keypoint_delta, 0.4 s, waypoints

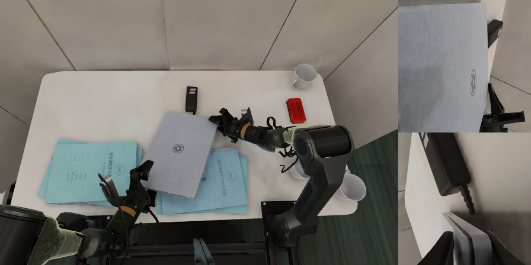R 97 799 380, -70 50 50, 38 86 -33, 21. L -110 745 162, 34 43 83, -9 -87 49, 100. Camera 864, 5 92 39, 100 -5 0

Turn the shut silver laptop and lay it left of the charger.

R471508497503514492496495499 L468510517482513503456513502
